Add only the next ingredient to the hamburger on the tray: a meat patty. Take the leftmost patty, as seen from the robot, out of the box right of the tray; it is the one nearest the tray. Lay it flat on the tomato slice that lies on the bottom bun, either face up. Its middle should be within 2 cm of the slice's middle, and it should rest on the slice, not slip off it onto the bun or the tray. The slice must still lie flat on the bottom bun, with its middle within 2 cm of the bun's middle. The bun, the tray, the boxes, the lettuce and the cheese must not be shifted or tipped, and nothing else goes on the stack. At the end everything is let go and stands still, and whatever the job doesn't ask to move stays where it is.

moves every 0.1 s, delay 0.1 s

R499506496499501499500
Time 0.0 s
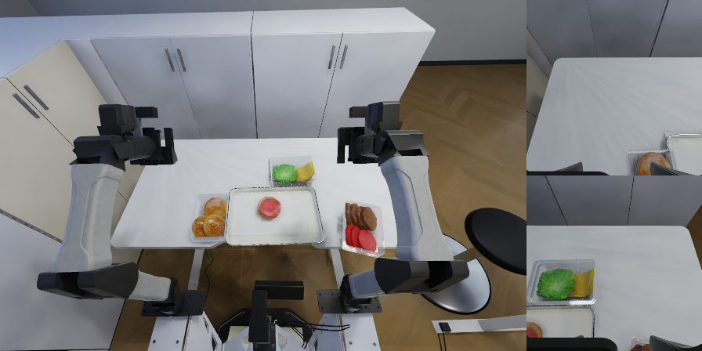C551 R570625367501570571600499500073 L424617365502567574600498500074

R499512492
R499530479493506493484
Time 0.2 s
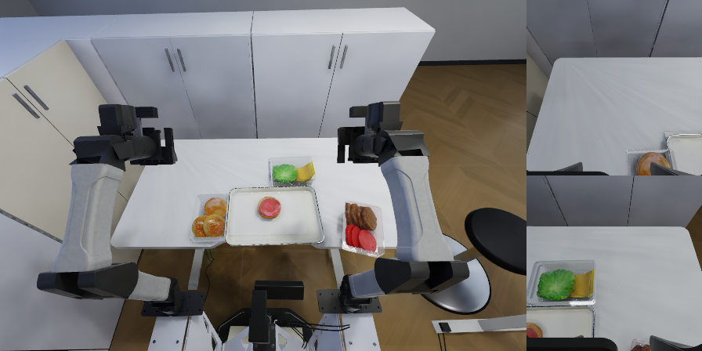C551 R570623367501568573600499500073 L424617365502567574600498500074

R498551467486510488484
R498568460480516482479
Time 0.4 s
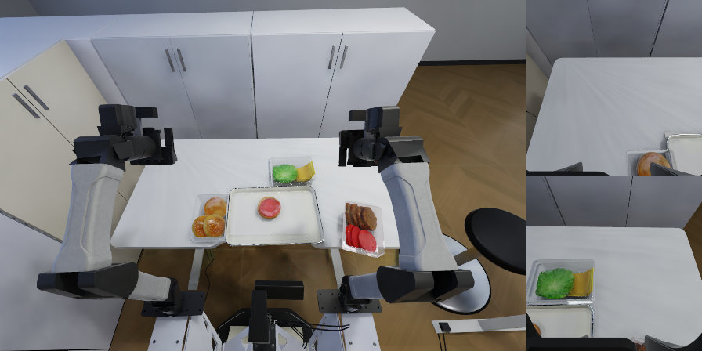C551 R568626363503570572600496500057 L424617365502567574600498500074

R504576455478522478487
R510578454478525475484
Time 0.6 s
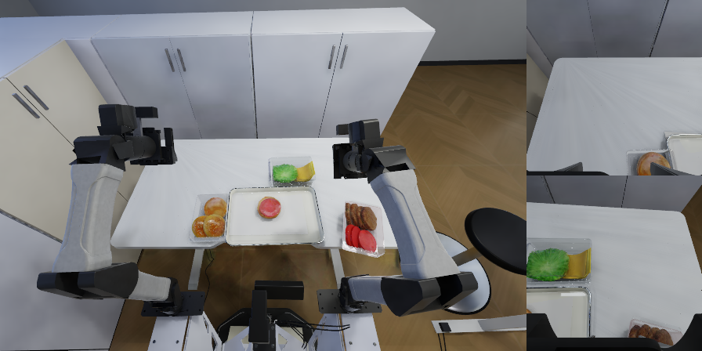C551 R565639355515578561599484496034 L424617365502567574600498500074

R514574457481526474500
R518562468486524477500
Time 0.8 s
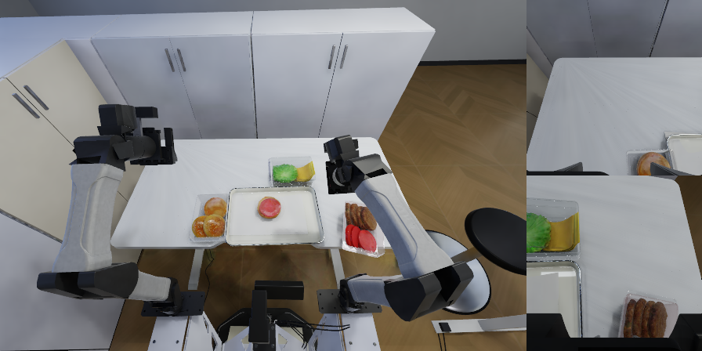C551 R565650347531581549595471489028 L424617365502567574600498500074

R519555478488521480500
R518543488492515486500
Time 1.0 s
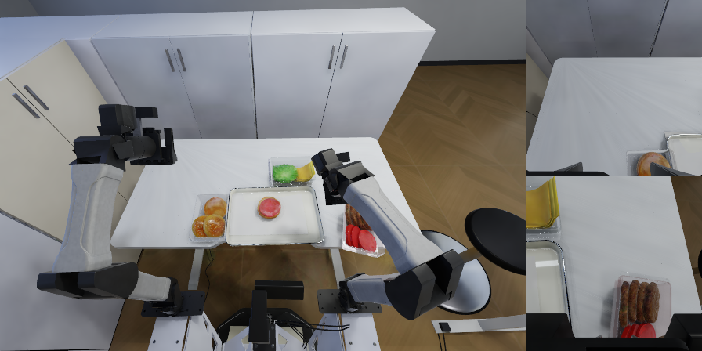C551 R567658344543580541590461482032 L424617365502567574600498500074

R516533492494510490500
R511521494496505493500
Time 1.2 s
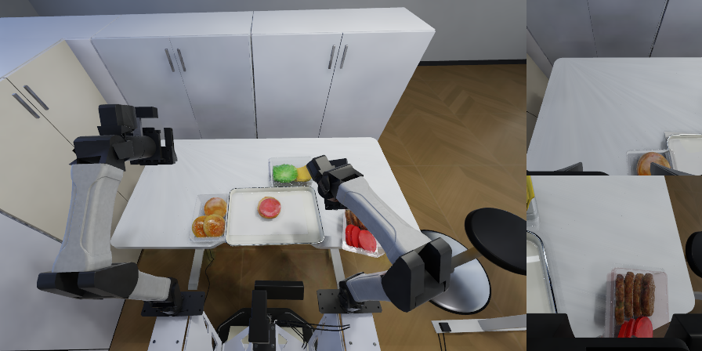C551 R568661343548579538588457479032 L424617365502567574600498500074

R508516494496503495500
R506515494495503496500
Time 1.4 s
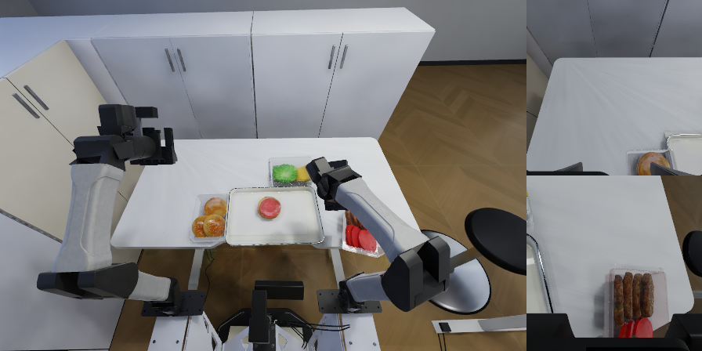C551 R569662343550578538587456477032 L424617365502567574600498500074

R505515494495502496500
R505514494495502496500
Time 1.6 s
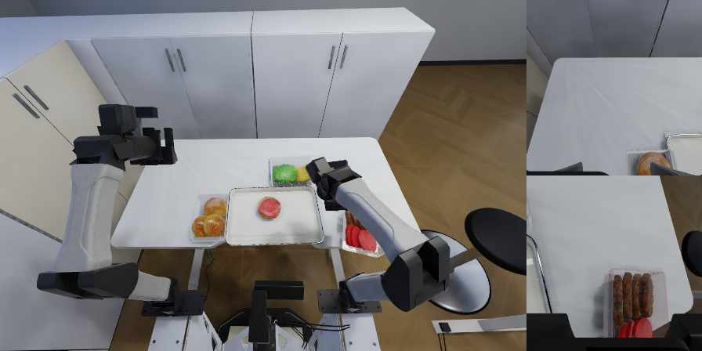C551 R569662343550578538587456477032 L424617365502567574600498500074

R505514494495502496500
R504512495496502497500
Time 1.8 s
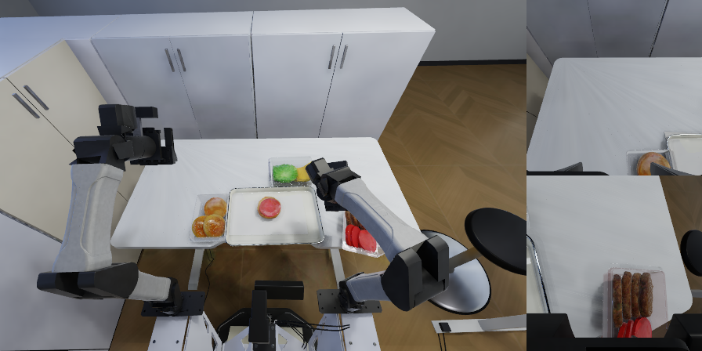C551 R569663343551578536586455477032 L424617365502567574600498500074

R503507497497501498500
R501503498
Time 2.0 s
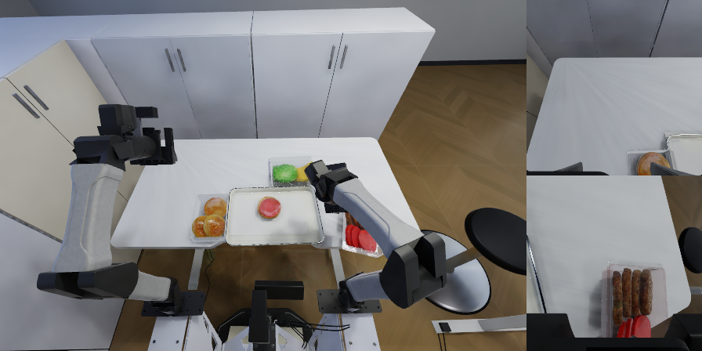C551 R570665342553578534585452478032 L424617365502567574600498500074

hold
hold
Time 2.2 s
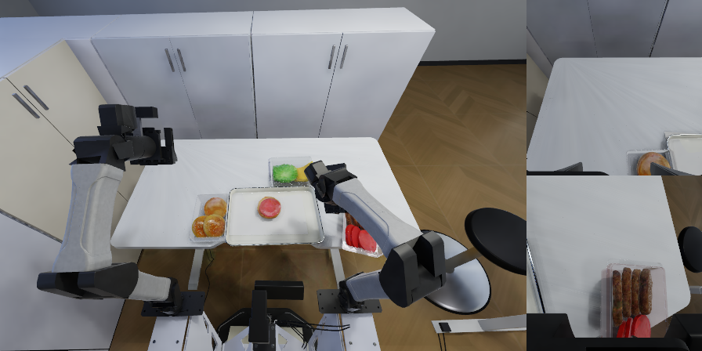C551 R570665342553578534585452477032 L424617365502567574600498500074

hold
R503505501
R507509502
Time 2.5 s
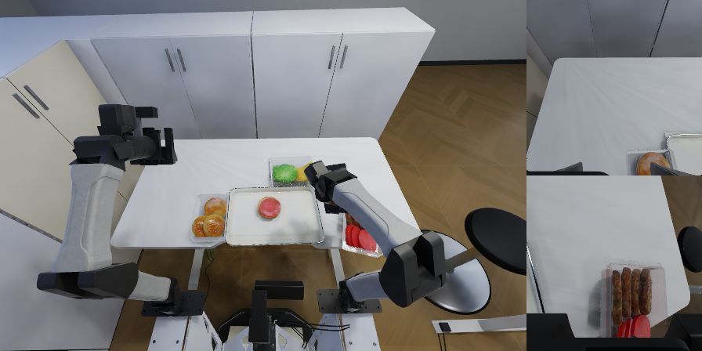C551 R570666342553578534585452477032 L424617365502567574600498500074

R512515505
R516519506
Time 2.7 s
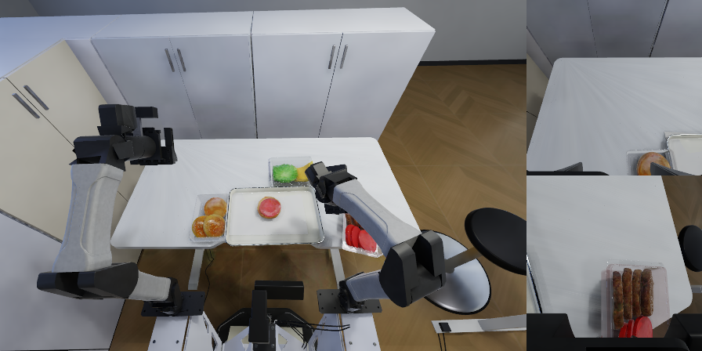C551 R572669343553578534584453475032 L424617365502567574600498500074

R517519506
R515518505497497500500
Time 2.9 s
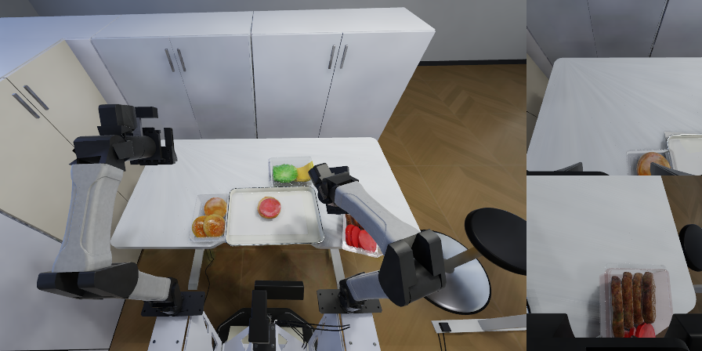C551 R574671344554577534584453474032 L424617365502567574600498500074

R511515505497496501500
R508513504497496501500
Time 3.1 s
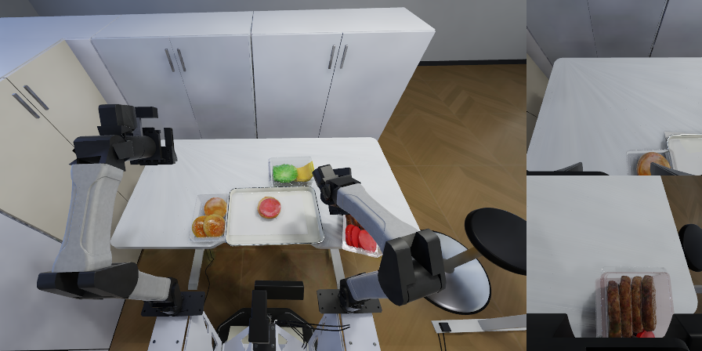C551 R577674345555577534584452473032 L424617365502567574600498500074

R504510502496496501500
R502508502497496501500
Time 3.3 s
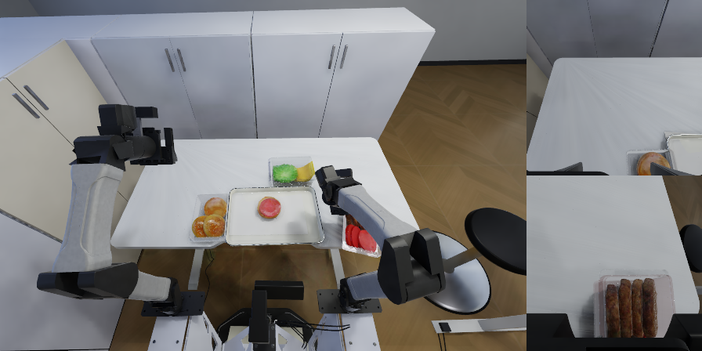C551 R578676345555577534584452474032 L424617365502567574600498500074

R499505502498497502492
R499503501498497502492
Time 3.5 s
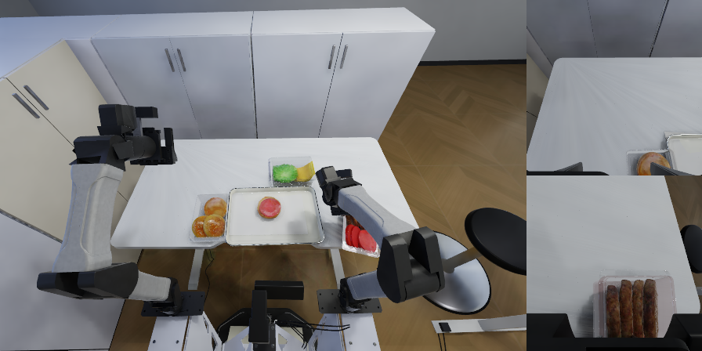C551 R579677346555577533584451475029 L424617365502567574600498500074

R498502501498498502500
R498502501498498502500
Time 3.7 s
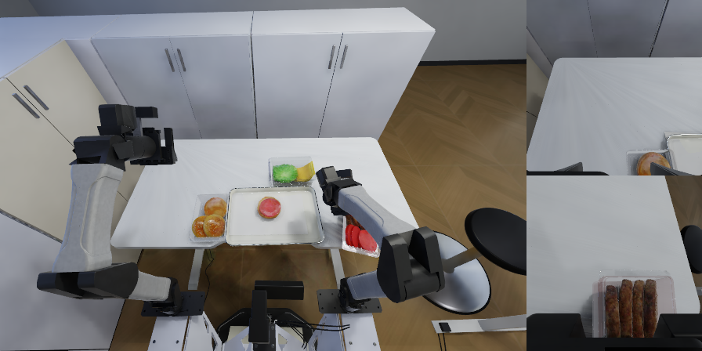C551 R579677346555577533584451475022 L424617365502567574600498500074

R498502501499498502500
R498501501499498502500
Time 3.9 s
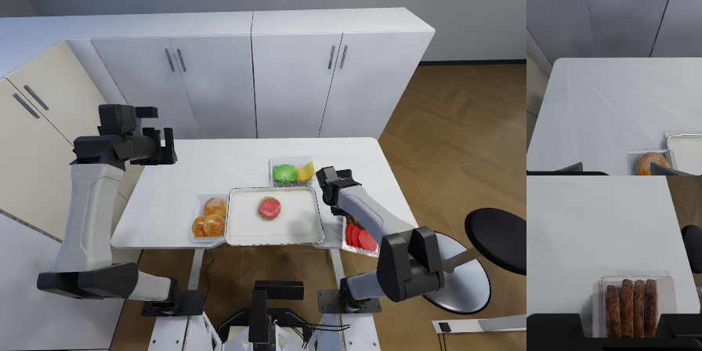C551 R579677346555577533584451476022 L424617365502567574600498500074

R498501501499498502478
R498500501500498502478
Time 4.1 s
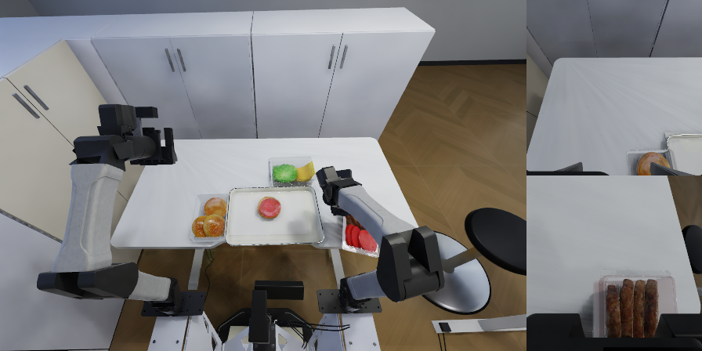C551 R579678346554578533584451477011 L424617365502567574600498500074

R498500501500499501490
R499499501500500501492
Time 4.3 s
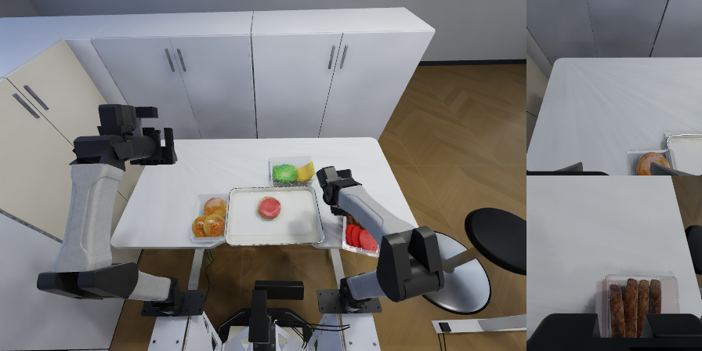C551 R579678346553578533585452478008 L424617365502567574600498500074

R500499500500500500492
R500499501500500500492
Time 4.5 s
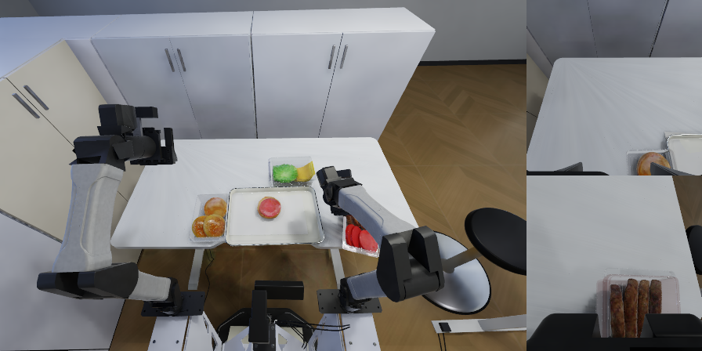C551 R579678346553579533585452478008 L424617365502567574600498500074

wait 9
R500498501
R500498501
R500498501
R500498501
R500494502
R500490503
R497480506
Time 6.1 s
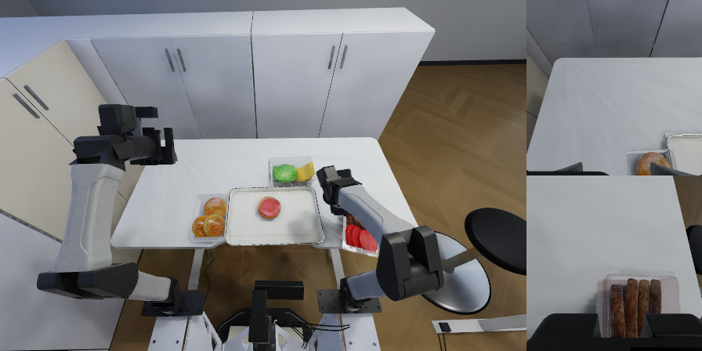C551 R579677346553579532585452478008 L424617365502567574600498500074

R493472507
R483460510
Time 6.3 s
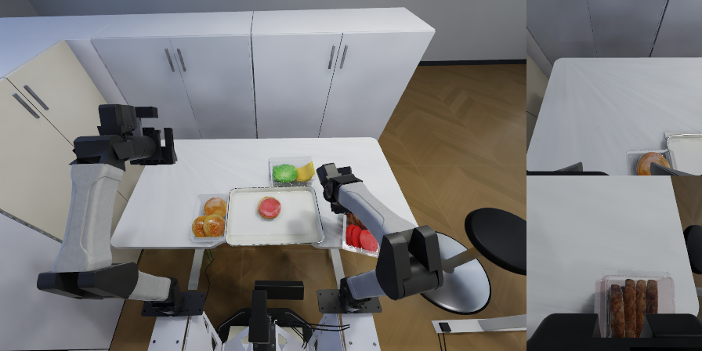C551 R578673346553579531585452479008 L424617365502567574600498500074

R475452511504499500492
R461457512508488495492
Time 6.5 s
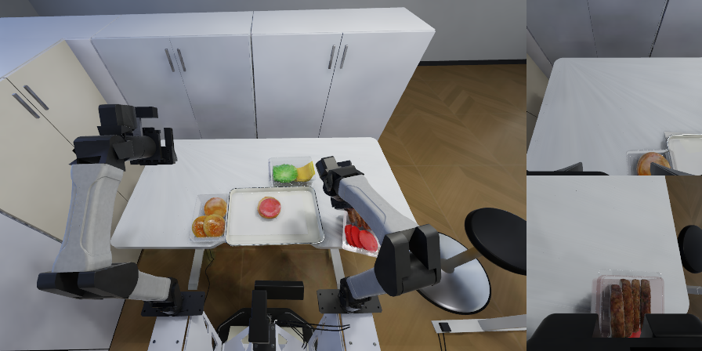C551 R575665347552580530585451482008 L424617365502567574600498500074

R455465510511477491492
R455479502509469486492
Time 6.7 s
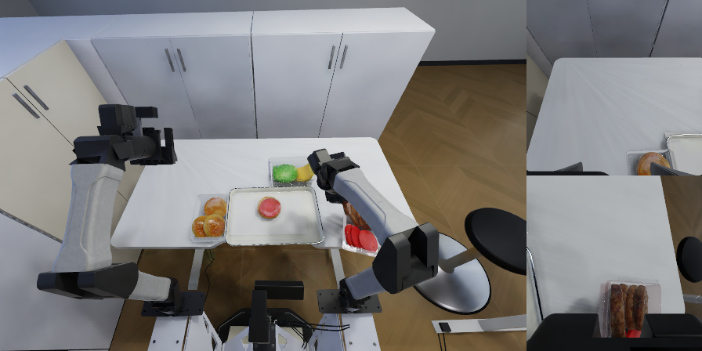C551 R566660350550577540586450490008 L424617365502567574600498500074

R461484499510465483492
R467490495510462480492
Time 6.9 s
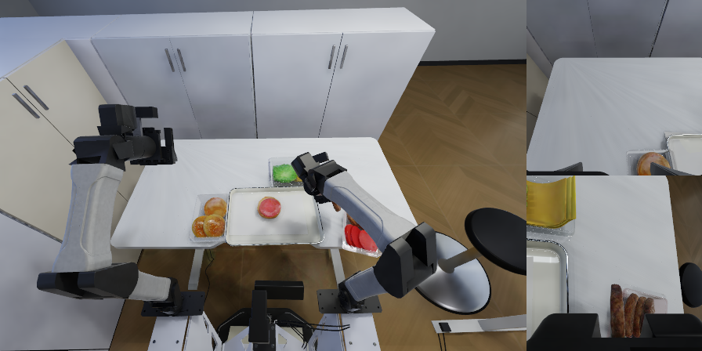C551 R557657352544571555584446502008 L424617365502567574600498500074

R472497491507461477492
R474501491506461475492
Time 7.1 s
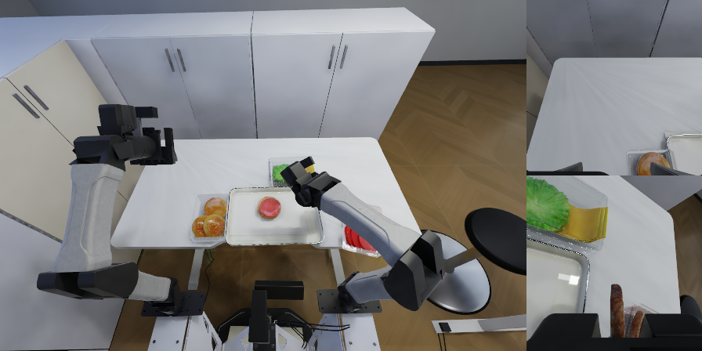C551 R550657352535564568578439516008 L424617365502567574600498500074

R475501492506461474492
R475502492506460473492
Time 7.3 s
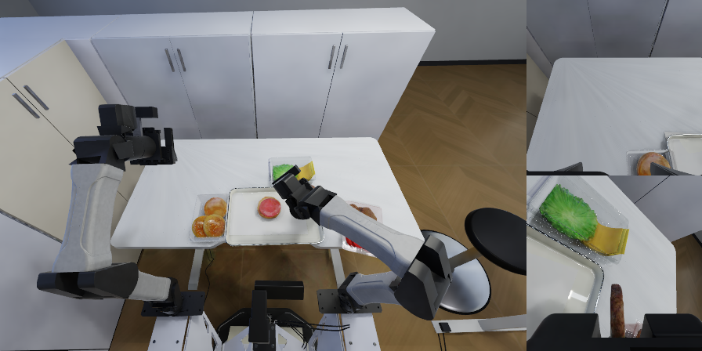C551 R543657352525557578568432529008 L424617365502567574600498500074

R476502493506460472492
R476504494507459471492
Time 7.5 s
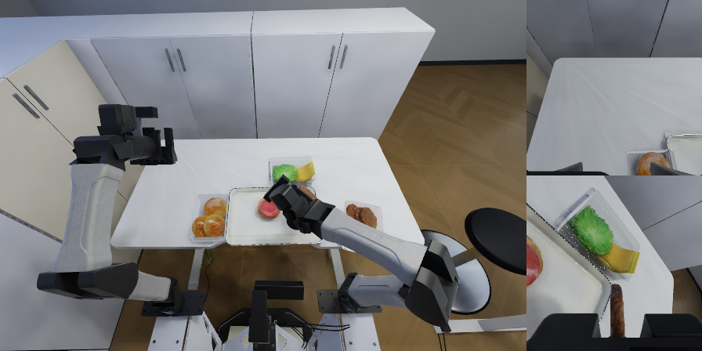C551 R537657352512551585554424537008 L424617365502567574600498500074

R474506495506458471492
R471510496505456471492
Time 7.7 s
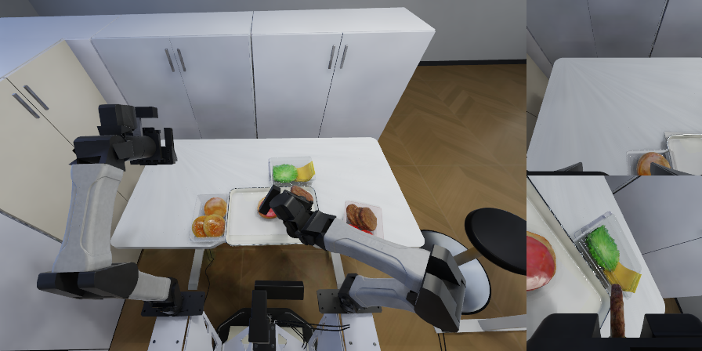C551 R533657353500545589538417542008 L424617365502567574600498500074

R467512497505455472492
R465514498506455473492
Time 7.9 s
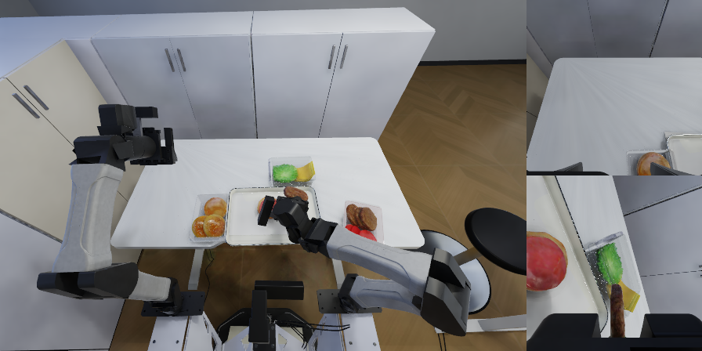C551 R528657354486543589519413545008 L424617365502567574600498500074

R463516498506456475492
R462518497505462479492
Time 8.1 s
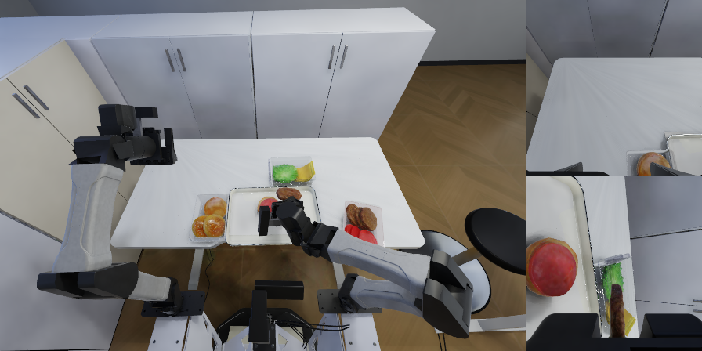C551 R522658355472542586499410544008 L424617365502567574600498500074

R463520498504468483492
R471522497502478487492
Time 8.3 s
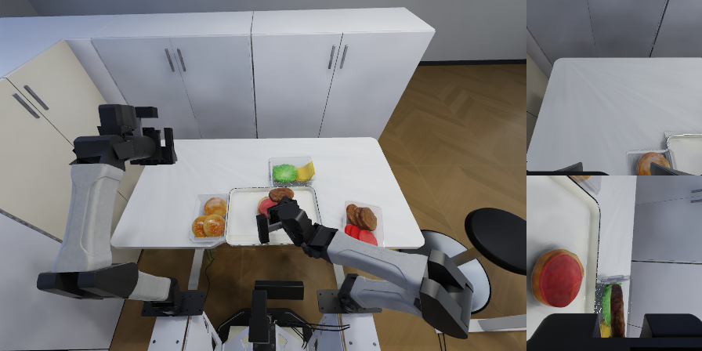C551 R515658356461541582486409539008 L424617365502567574600498500074

R481525496500486490492
R492520495499493494492
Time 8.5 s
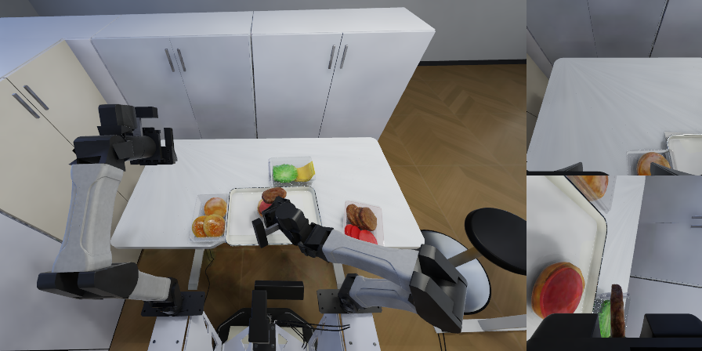C551 R511661356456543579478410537008 L424617365502567574600498500074

R497515494499496496492
R500512494499497497492
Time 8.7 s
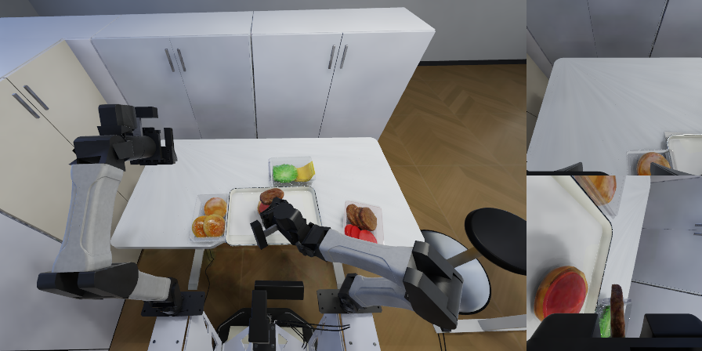C551 R511662356456544578476410537008 L424617365502567574600498500074

R501512494499498498492
R501512494
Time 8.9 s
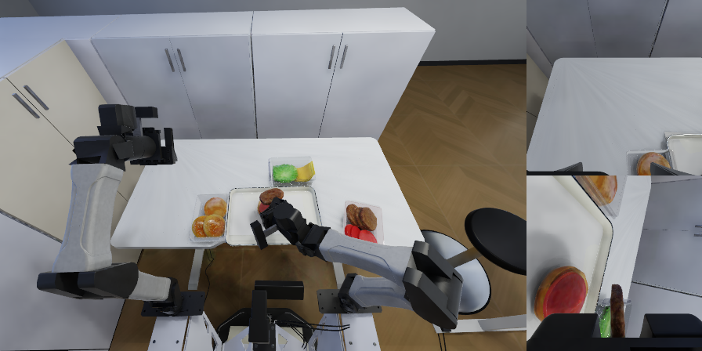C551 R510662356455544578476410537008 L424617365502567574600498500074

R501512494
R502510495
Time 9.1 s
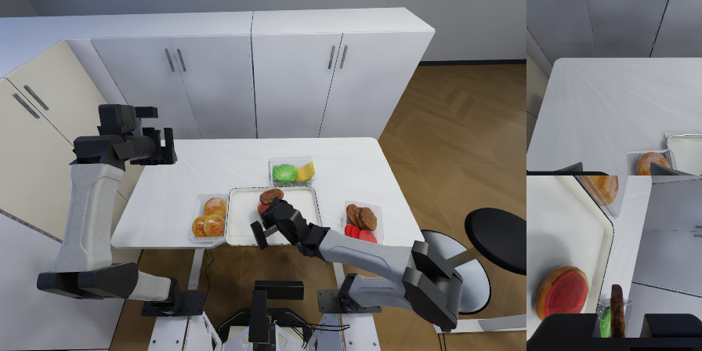C551 R511663356456545578475411537008 L424617365502567574600498500074

R500506496
R499502498
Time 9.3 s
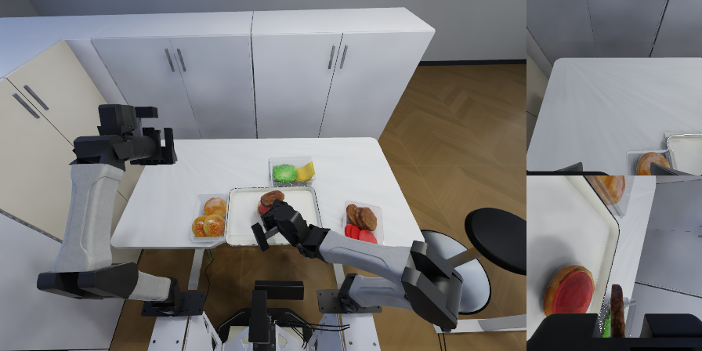C551 R511665355456546577474411538008 L424617365502567575600498500074

hold
hold
